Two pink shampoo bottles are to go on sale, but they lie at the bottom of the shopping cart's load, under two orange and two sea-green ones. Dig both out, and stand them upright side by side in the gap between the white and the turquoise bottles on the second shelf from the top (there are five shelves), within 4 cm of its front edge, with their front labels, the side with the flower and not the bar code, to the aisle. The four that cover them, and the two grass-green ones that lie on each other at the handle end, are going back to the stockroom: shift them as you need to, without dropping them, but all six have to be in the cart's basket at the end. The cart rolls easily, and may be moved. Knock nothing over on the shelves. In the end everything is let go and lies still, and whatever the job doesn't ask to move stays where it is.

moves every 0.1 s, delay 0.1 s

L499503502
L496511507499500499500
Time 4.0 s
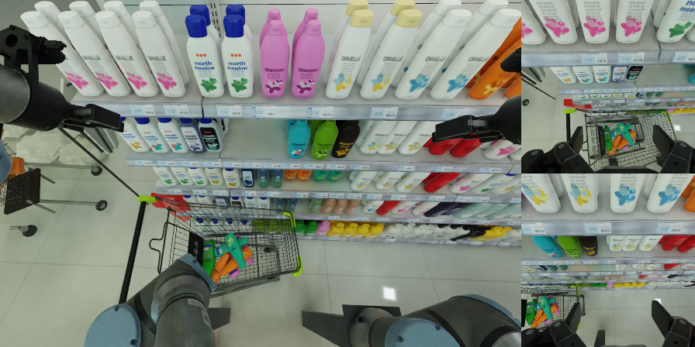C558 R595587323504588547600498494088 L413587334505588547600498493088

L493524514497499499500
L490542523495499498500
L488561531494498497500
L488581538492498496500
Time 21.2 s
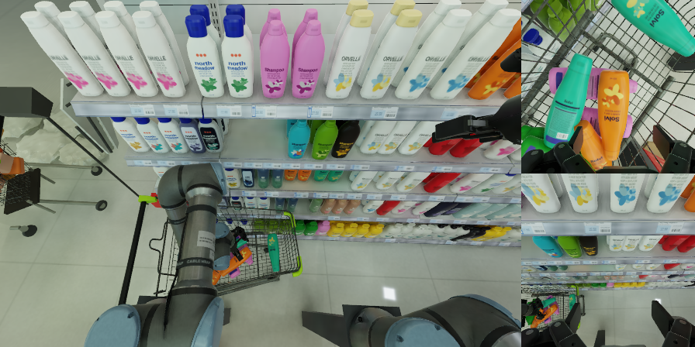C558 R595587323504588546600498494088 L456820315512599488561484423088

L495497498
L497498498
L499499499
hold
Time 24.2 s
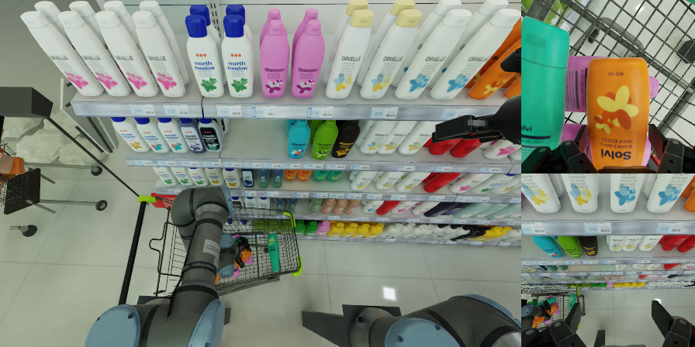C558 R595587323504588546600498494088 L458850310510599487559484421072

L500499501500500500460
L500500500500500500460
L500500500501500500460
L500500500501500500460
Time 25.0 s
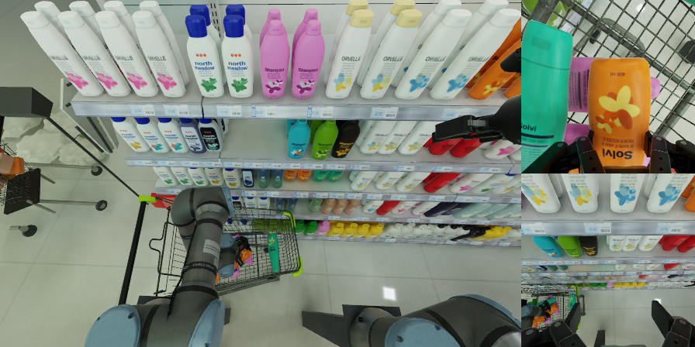C558 R595587323504588546600498494088 L457850310510599488559485421056

hold
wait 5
L504497503499497498490
L515489510499491496490
L529478519498482492490
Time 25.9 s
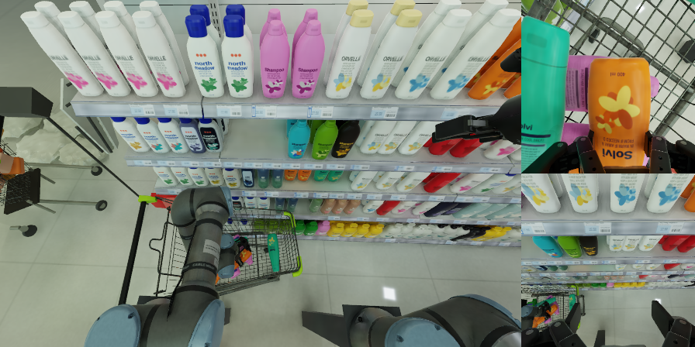C558 R595587323504588546600498494088 L458850310510599487560484421056

L543466527497474488490
L552457531496468486490
L553454530495468485490
L545460525495473487490
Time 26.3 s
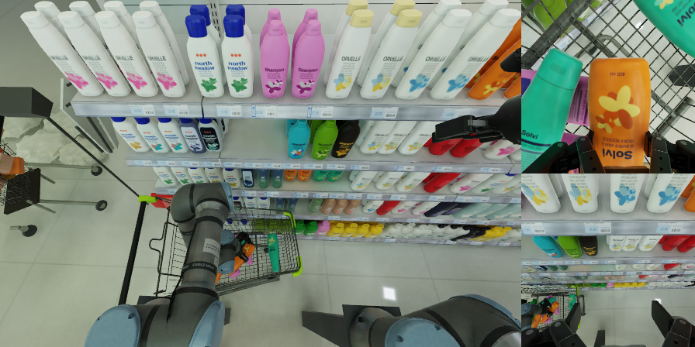C558 R595587323504588546600498494088 L466843315520597488572477434056

L532471517496481491490
L520482511497489494490
L511490506498494497490
L506494504499497499490
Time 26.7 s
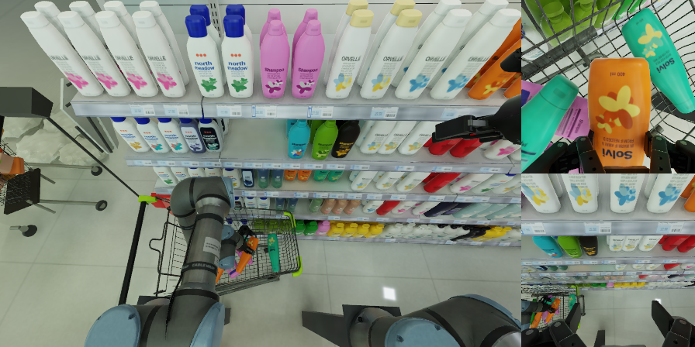C558 R595587323504588546600498494088 L475836319531595489580468449056

L503497502
L502498502
L501499501
hold
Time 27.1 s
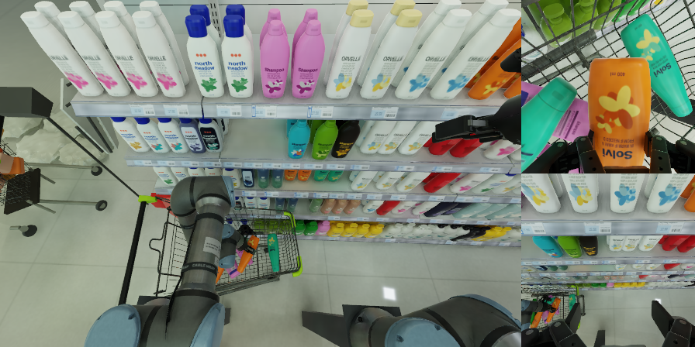C558 R595587323504588546600498494088 L476835320532594489581467451056

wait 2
L502502501500499499490
L509508503498494497490
L519516506496487495490
L530525507493479492490
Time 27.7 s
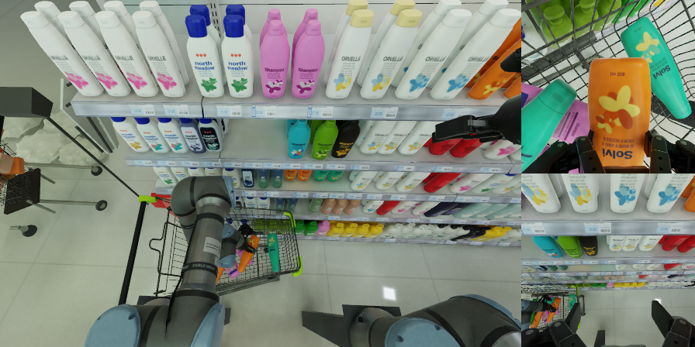C558 R595587323504588546600498494088 L477835321533594490581467452056

L540532507489472490490
L547535508486468488490
L550535507484467487490
L549532505483468488490
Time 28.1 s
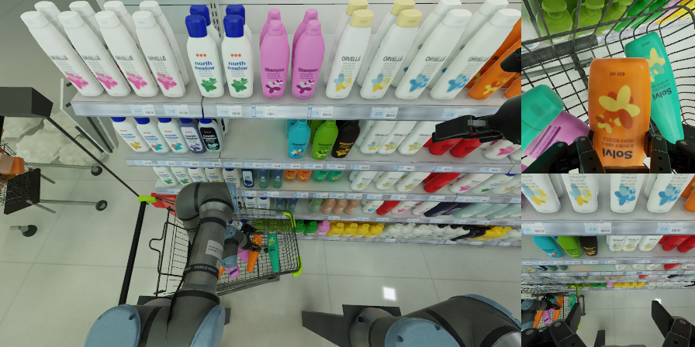C558 R595587323504588546600498494088 L485842323542590490586457472056

L543527503484472489490
L533521501487478491490
L522514500491486494490
L513509499494492496490
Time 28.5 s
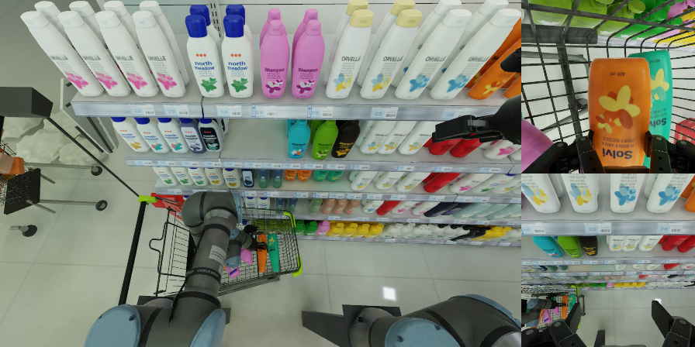C558 R595587323504588546600498494088 L496848324552585491585448499056

L507505498497496498490
L503503498
L501502498
L500502498
